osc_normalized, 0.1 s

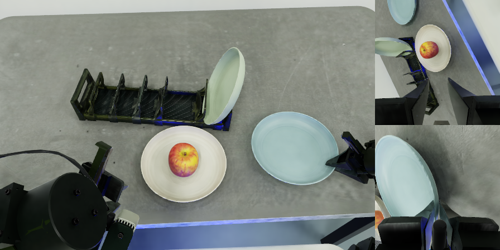R 242 -347 32, 35 49 -80, -43 -67 -60, 6. L 116 90 212, 52 -35 -78, -66 42 -62, 28. Camera -44 -7 610, 58 -2 -82, -4 -100 0

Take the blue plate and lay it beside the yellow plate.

[-0.001, 0.002, 0.000, 0.000, 0.000, 0.000, 1.00, 0.000, 0.000, 0.000, 0.000, 0.000, 0.000, 0.32]
